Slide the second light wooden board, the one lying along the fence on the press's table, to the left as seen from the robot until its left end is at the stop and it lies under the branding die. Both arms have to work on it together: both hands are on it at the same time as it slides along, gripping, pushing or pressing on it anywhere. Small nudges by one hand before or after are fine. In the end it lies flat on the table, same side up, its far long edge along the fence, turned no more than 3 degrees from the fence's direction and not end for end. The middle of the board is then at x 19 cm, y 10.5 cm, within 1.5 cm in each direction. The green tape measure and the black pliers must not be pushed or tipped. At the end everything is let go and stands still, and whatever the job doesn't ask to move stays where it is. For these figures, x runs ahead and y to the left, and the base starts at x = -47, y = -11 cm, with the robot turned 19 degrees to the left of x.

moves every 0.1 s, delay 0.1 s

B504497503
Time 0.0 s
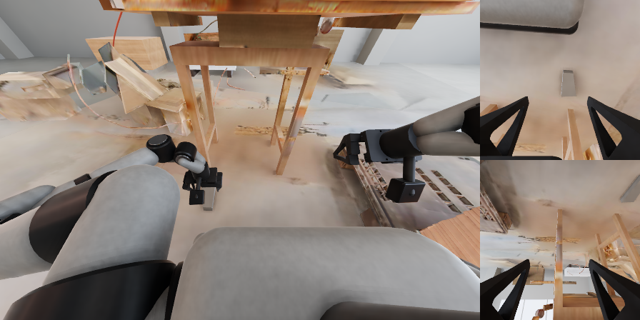C546 R573563316498582557400501496089e617559232 L466618322499600498400499495089e408560261

B508494501
B512492500
B515489500
B516489500
B517488500
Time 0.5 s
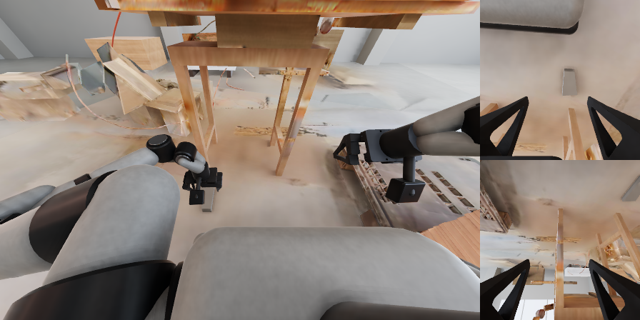C546 R573563316498582557400501496089e617559232 L466618322499600498400499495089e408560261

B517489500
B517489500
B517489500
B516488500
B516488500
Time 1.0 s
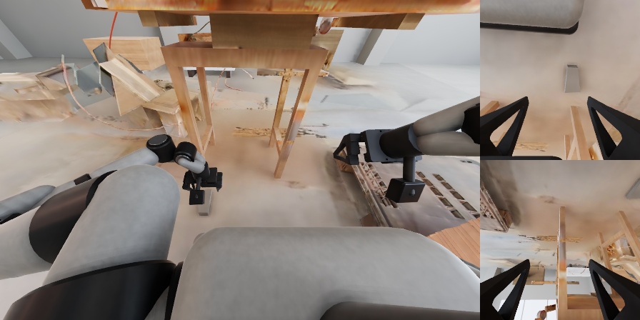C546 R573563316498582557400501496089e617559232 L466618322499600498400499495089e408560260

B516488500
B516488500
B517489500
B517489500
B517489500
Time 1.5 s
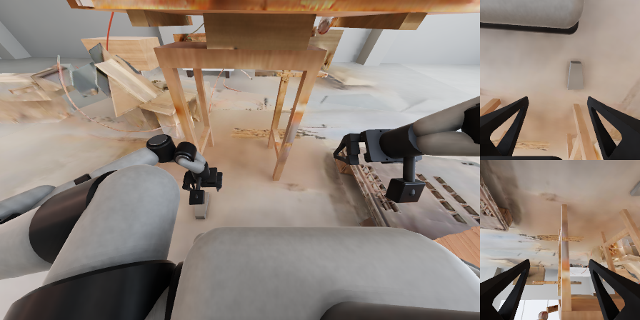C546 R573563316498582557400501496089e616559231 L466618322499600498400499495089e408560260

B512491500
B508494500
B504497500
hold
hold
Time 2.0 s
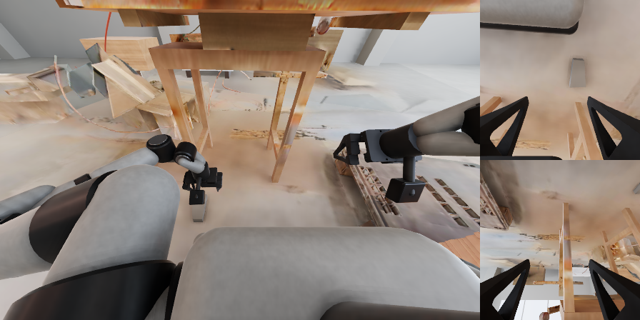C546 R573563316498582557400501496089e617558233 L466618322499600498400499495089e408557261

hold
R500489501 L500485500
R500478502 L500469500
R501466505 L498450502e492444506
R500461505 L497443503e495432505
R499458505 L498439502
R499458504 L499436502
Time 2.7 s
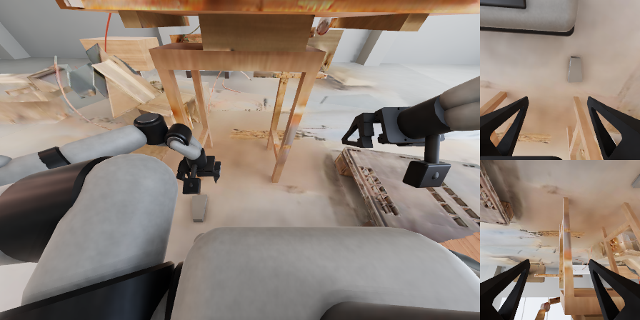C546 R573550317498580559400501495089e618553237 L466600322499600498400499495089e406541262

R499459506500499502500 L500435500
R500472503497500499500 L499458501e502449500
R500469503499500499500 L498458501e503448499
R501477501498501498500 L499470500
R501469502 L497453506
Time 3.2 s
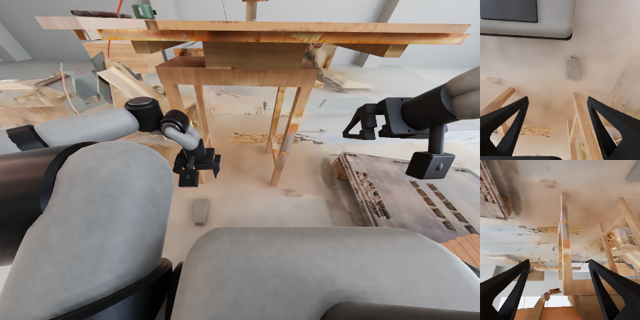C546 R573548319496581558400499495089e618551239 L466592321499600498400499495089e407532262

R501462505501500500500 L499447501
R503469504499501499500 L499460501
R503467504 L497457502e504452498
R503462506501500500500 L499449499e505448497
R502468503500500498500 L500453506
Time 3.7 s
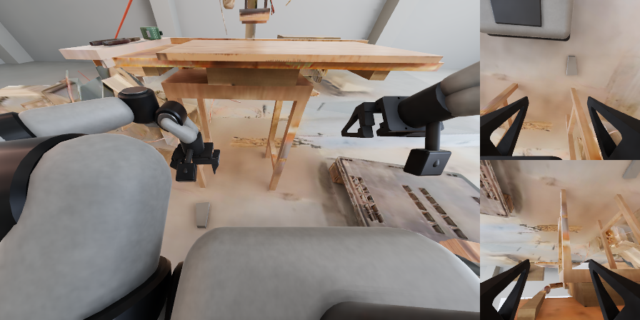C546 R573548321496582558400499495089e618550241 L467586320500600496400500495089e407527262

R503466503 L499453506503500501500
R503462506501500499500 L500451499
R503468504500501498500 L500460501
R504466504 L500456504504501500500e504453495
R505462507501500499500 L502448501504502500500e505448492
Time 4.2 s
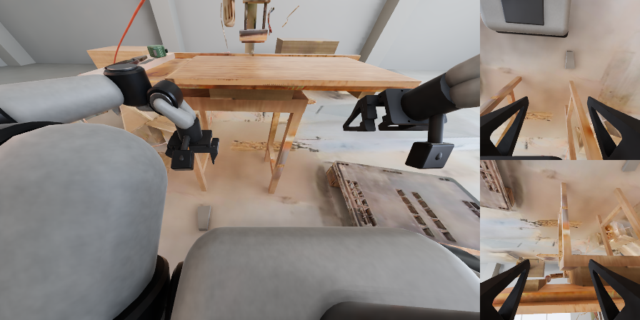C546 R574547323496582557400499495089e619549243 L467580321500600498400499495089e409521261

R504469504500501498500 L501454505505501500500
R505467506498501499500 L501453506505500500500
R506463510499500501500 L502450501503501500500
R505469506498501499500 L501459501503501500500
R506467507499500500500 L501456504504501501500
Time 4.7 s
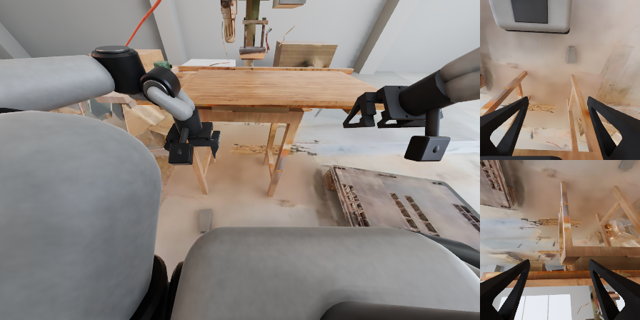C546 R576545326495582557400498495089e619547246 L468570324500600507400500497089e410516259

R505479504496500499500 L502473500
R508470508496501500500 L504460502503501500500e504458497
R510464513495501500500 L507447504504502500500e506455498
R514458519498500501500 L509430512508502500500
R511466511498501499500 L507453508505501500500
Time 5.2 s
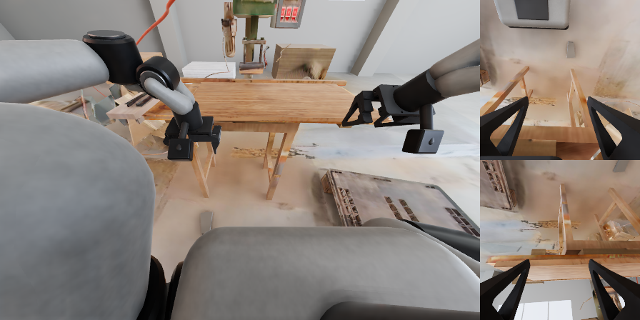C546 R580546332493586551400494495089e620545250 L470564325500599512400500498089e412513258

R509477510497500499500 L507468505503501500500
R511483513496500499500 L509469506
R515480518497501501500 L514461508503501500500
R508484511 L508472508503500500500e508484503
R508490512499500500500 L511477510503501500500e509485506
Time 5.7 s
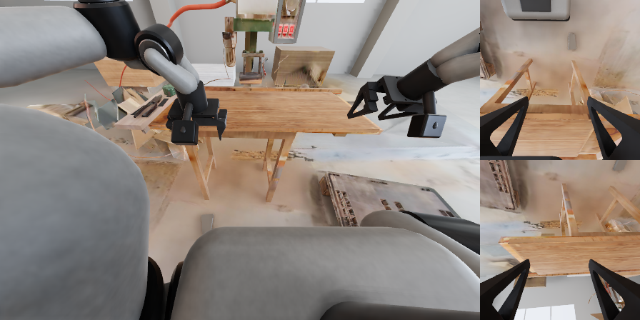C546 R586545338493588547400493498089e620539255 L474556327499599515400500499089e413512262

R512493517498499500500 L516472514504501500500
R516493521497500501500 L522466517505502500500
R508494513 L515479510503501500500
R507498514499500500500 L517487514502501500500e511491514
R510502518498499501500e496477510 L523489520503501500500e516491521
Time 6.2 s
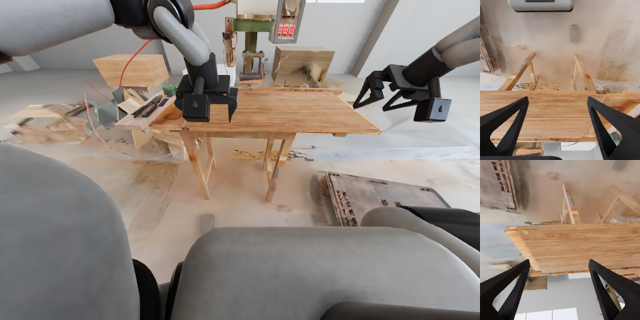C546 R591543345492589545400493497089e618531260 L481547333500598519400499501089e418509268

R515504522496500501500e493474514 L529486525504501500500
R508497513 L521489515503502499500
R504494514500499500500 L518498517503501500500
R508506518498499501500 L520503523503500500500e518493518
R513512522496501501500 L528505527503501499500e523492522
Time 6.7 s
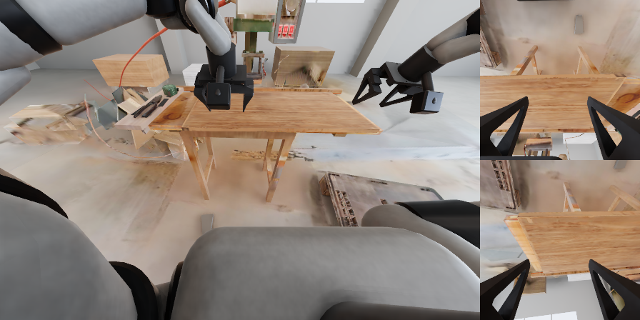C546 R597544354490590542401490498089e615524266 L491545344500597524400500502089e425508278

R506511513496500500500 L520500517503502500500
R503509512497499500500 L517500516503502500500
R504508513 L514508518
R505507514498500501500 L515510519502500499500e515495511
R503507511 L514509515e514491507
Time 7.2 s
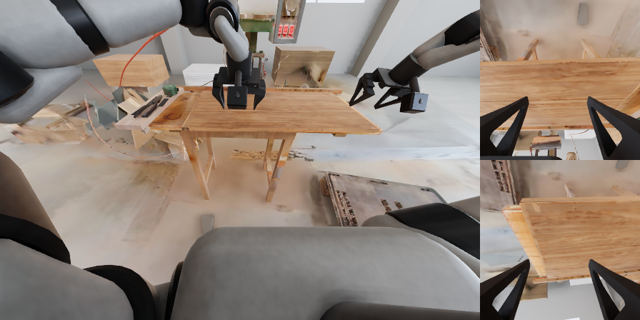C546 R600549362489592538401488499089e611523274 L500549353501596527400500504089e432508285

R501507509498500500500 L508504513
R501507506 L507501511503501500500
R499504505498499500500 L504504508
R500502505 L503504506e506494501
R500502504 L503503506e506492500
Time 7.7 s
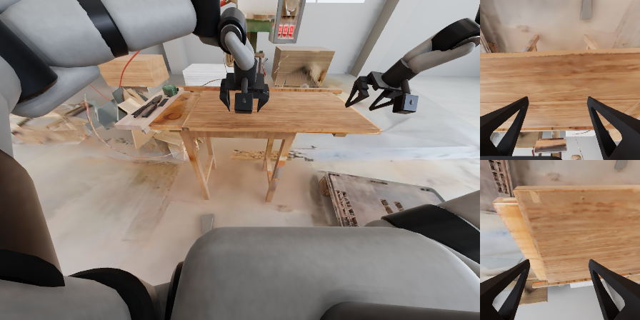C546 R601552365489593535401488498089e609522277 L502552358501596530400500503089e436507288

R500502503e500492499 L502502505
R500502502e500490498 L504500505
R499499503500500501500 L502501505501501499500
R499496504 L502502505
R501499503 L502501503e503495500
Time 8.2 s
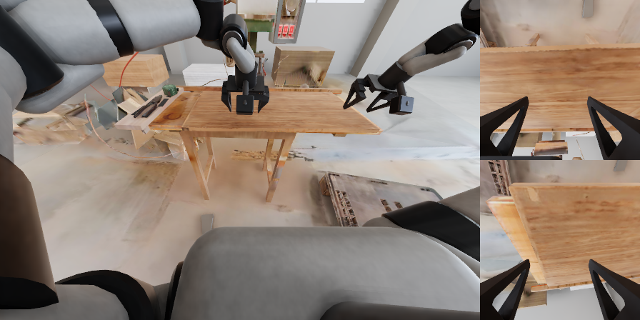C546 R601554366488593534401487499089e608520278 L502554360501595531400499504089e437506288

L501500502e503494499
Re500492498
Re500492498 L501498500
R498498500 L501498501
R498496501 L501498501
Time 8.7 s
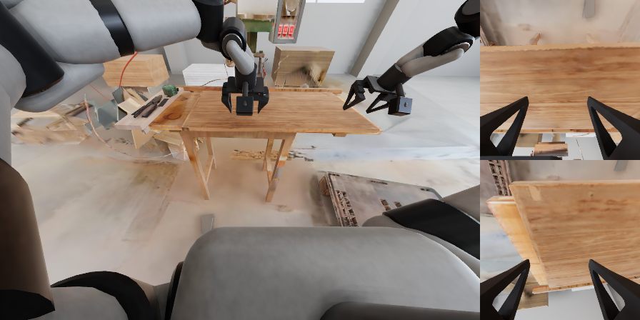C546 R601554366488593534401488499089e608519278 L503554360501595530400500504089e438505288

L501498501
hold
hold
hold
hold
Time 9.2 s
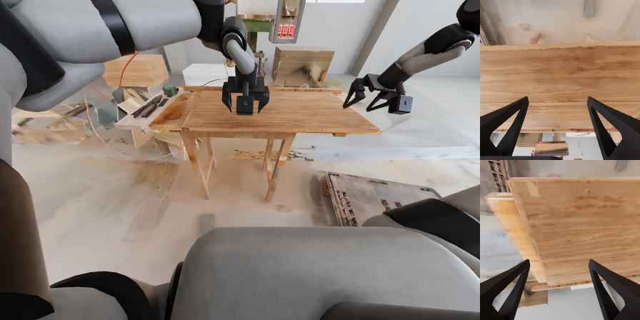C546 R601554367488593534401488499089e608519278 L503554361501595530400500504089e438505288

hold
hold
R501506498 L499504499
R501514496 L498510498501500501500
R502516497 L498513498
R503514499 L499513497
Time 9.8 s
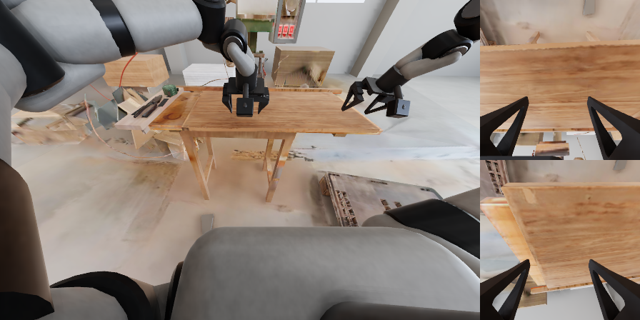C546 R601558366487593534401486499089e609519276 L503556360501595532400499505089e438506288

R500508500e501493496 L497511499
R501506500e501490496 L498509499
R498502500 L499507499
R494502500 L499505499
R490504501 L496506501
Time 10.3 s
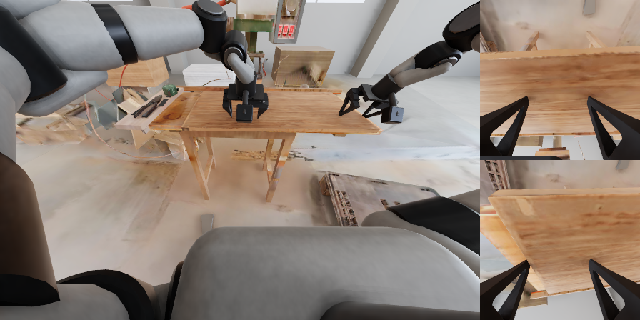C546 R600561366487593535401487499089e610518275 L503559361501595532400499505089e437507289

R487504503 L493506503
R478504505e493485504 L484505507
R470505506e490483506 L477505511
R466505505497498500500 L473507513
R467507504497498500500 L474509513
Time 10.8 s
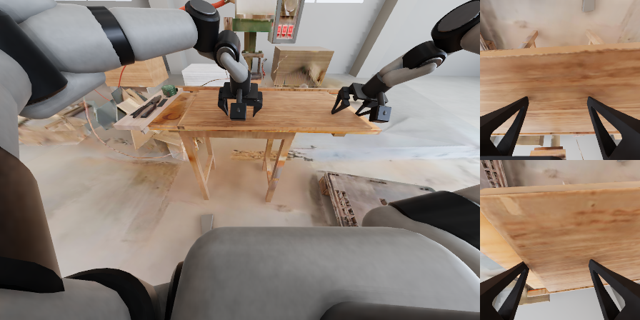C546 R593561370489592537401487501090e608514275 L496559365501594533400499505089e436508289

R468508505497498500500 L475510512
R457510508497499500500e485487513 L472511513
R456505505497497500500 L471510511
R439513510497498500500e479483517 L470510508e492511502
R445511502496496497500 L469509505e490510499
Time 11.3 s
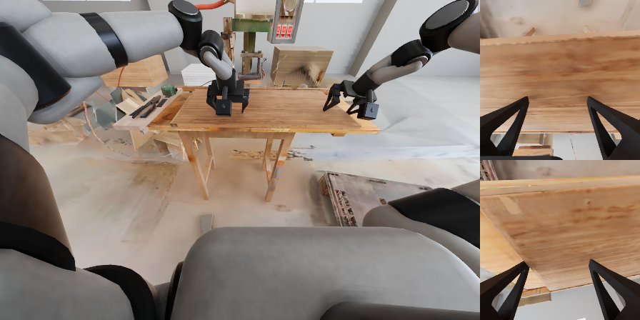C546 R586559372490592538401488502090e605511277 L487559371502594534400500506088e435510289

R444513501496497501500e485489512 L473509500
R452511496495494498500e486490511 L477508500
R432515499495493500500e481487515 L479509500
R446512494495492497500 L482509500
R474511492496496502500 L488509497
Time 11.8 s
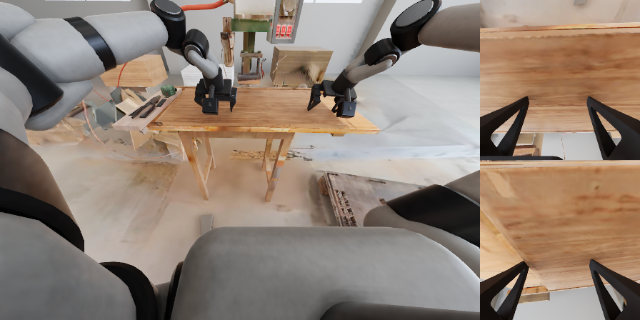C546 R572561374490592537401489501091e601507280 L477559372500594534400499504088e432512288

R484509495497498501500 L492510497
R483509495497499501500 L491510498
R482508494497498501500 L491510498
R483507494497497501500 L491509498
R475510493496497502500e494497505 L489509498
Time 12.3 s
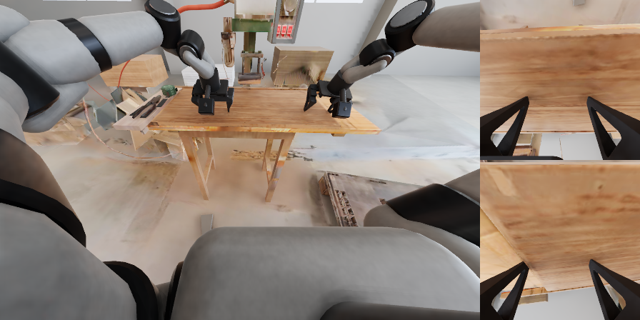C546 R572560374491592537401489502090e600506280 L476559372502594534400500506088e431512287

R478507494497497501500 L488509498
R478506494497497502500 L487509499
R478506493496497502500 L488509499
R479506493496497502500 L489509499
R480505493497496503500 L490509499
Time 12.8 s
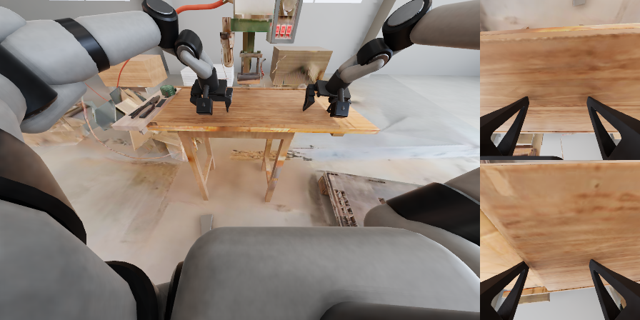C546 R571560375493593537400491503091e599505281 L476559372503594533400501507088e431512287

R480504493497496503500 L490509499
R480504493497496503500 L490508499
R500500500500500500500 L500500500500500500500
hold
R499500499
R498500498 L498502499
R498500497 L498501499
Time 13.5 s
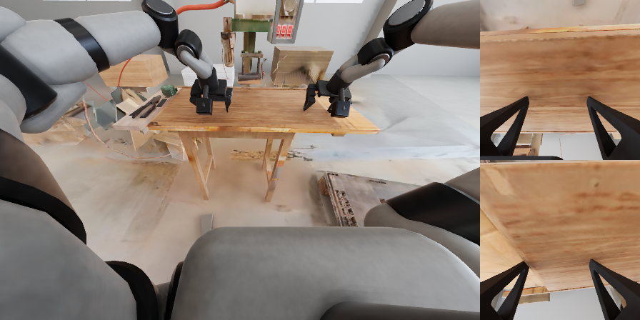C546 R572560375493593537401491504091e599505280 L475559372503594533400500506088e431512287

R498500498
R497501498
R497501498
R497500498
R497500498
R497501498
R497501498
R497500498
R497500498
R506497498 L500497500
R515493498 L500493500
R515479494 L501479495
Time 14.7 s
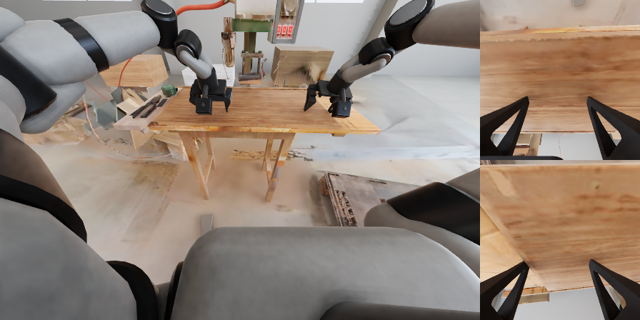C546 R572560373492593536400490502090e600504279 L475559372502594533400500506088e430511286

R512467493 L501466491
R507459482 L501455481
R504458473 L500454473
R502466467 L499462467
R502471468 L501467468
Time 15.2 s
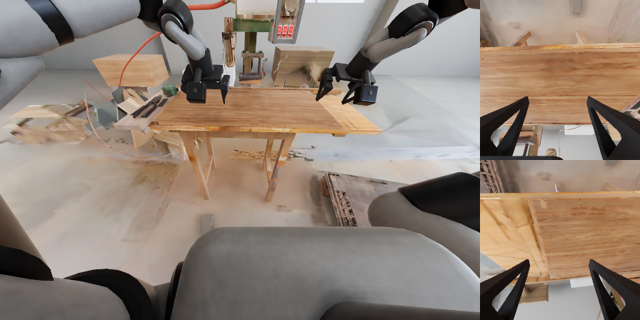C546 R575545362491593536401490502090e602499271 L474545360502595531400500506088e429504279

R502482481 L500479481
R502489495 L500488495
R503497500 L503495500
R503499500 L504496500
R503499501e503504501 L504496500
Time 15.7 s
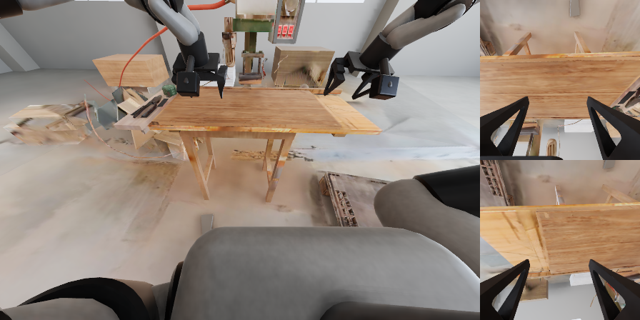C546 R574540358491592537401490502090e604497265 L473540356502595533400500506088e428500273

R503499501 L504496500
R502499501 L504496500
R502498501 L503497500
R501498500 L502497500
L501497500
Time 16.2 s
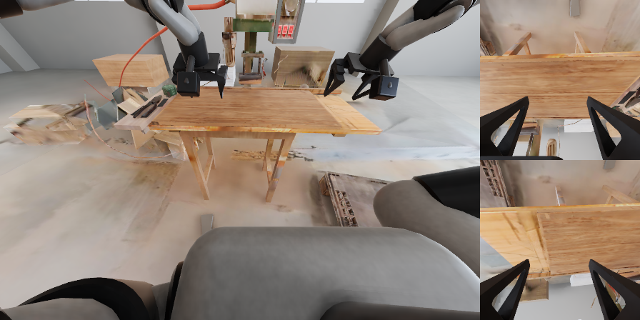C546 R575541357492593537401490502090e604498265 L473540356502594533400500506088e428499273

L501498500
hold
hold
hold
hold
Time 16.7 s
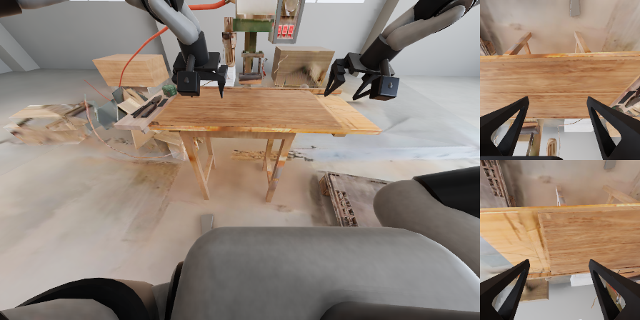C546 R575541357492593537401490503090e605498265 L474540356502594533400500506088e428499273

hold
hold
hold
hold
hold
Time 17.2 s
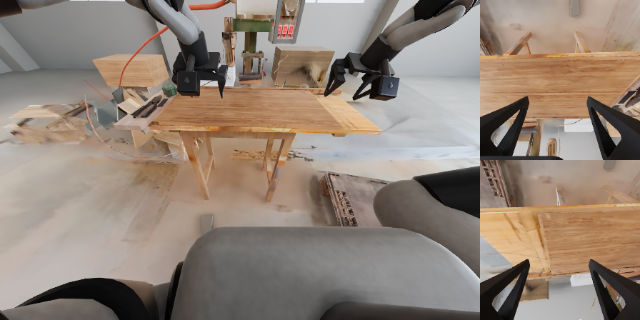C546 R575541357492593537401490503090e605498265 L474540356502594533400500506088e428499273

hold
hold
hold
hold
hold
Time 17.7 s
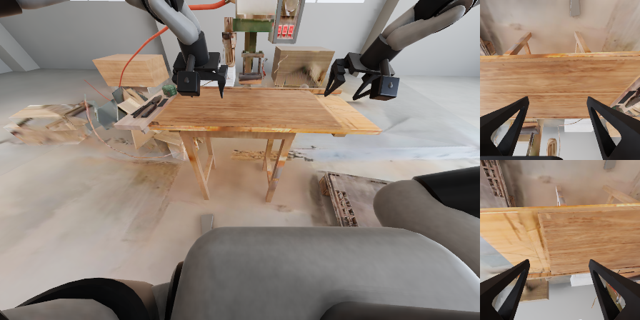C546 R575541357492593537401490503090e605498265 L474540356502594533400500506088e428499273

done
